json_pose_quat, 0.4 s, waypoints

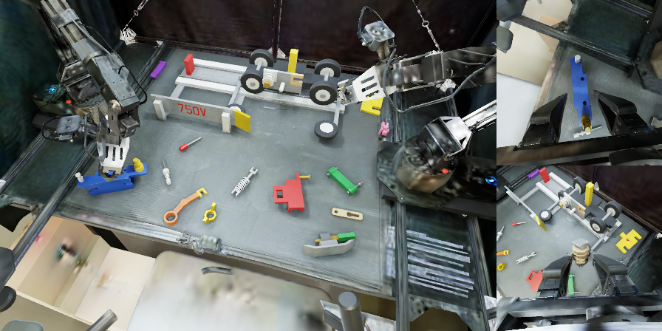R 53 -245 215, 49 52 -70, 71 -71 -3, 33. L -212 292 81, -21 44 -87, 90 44 1, 53. Camera -563 -161 708, 57 15 -81, 25 -97 -1
{"right": {"position": [0.053, -0.245, 0.215], "rotation": [0.159, -0.855, -0.349, -0.350], "gripper": 0.033}, "left": {"position": [-0.212, 0.292, 0.081], "rotation": [0.211, -0.513, -0.821, -0.136], "gripper": 0.053}}

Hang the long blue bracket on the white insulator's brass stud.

{"right": {"position": [0.054, -0.243, 0.211], "rotation": [0.145, -0.853, -0.354, -0.355], "gripper": 0.019}, "left": {"position": [-0.217, 0.315, 0.051], "rotation": [0.220, -0.508, -0.821, -0.138]}}
